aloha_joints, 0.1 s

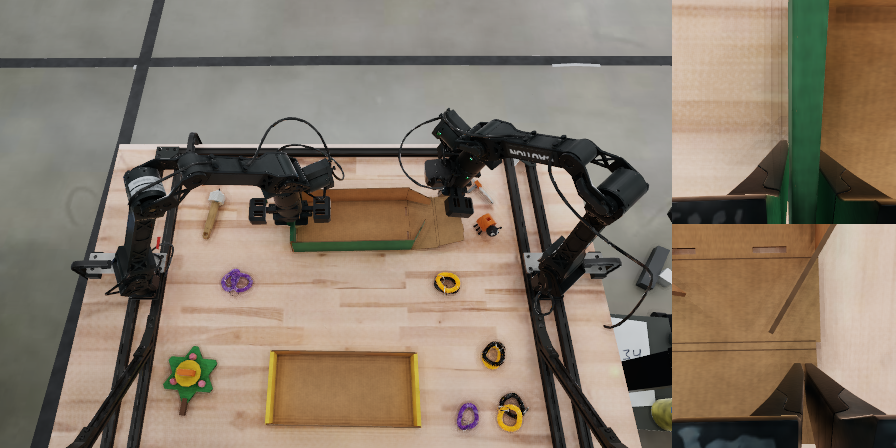R joints -50 98 59 -43 -10 -51, 223 -239 60, 0 23 -97, 100 2 0, 1. L joints 26 118 79 -51 1 -66, 155 125 30, -1 -1 -100, 2 -100 1, 8. Camera -301 6 1047, 41 1 -91, 0 -100 -1
[0.453, 2.062, 1.381, -0.892, 0.013, -1.156, 0.10, -0.864, 1.706, 1.026, -0.756, -0.167, -0.885, 0.01]

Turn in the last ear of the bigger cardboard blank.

[0.453, 2.062, 1.381, -0.892, 0.013, -1.156, 0.00, -0.792, 1.833, 1.166, -0.793, -0.119, -0.820, 0.02]
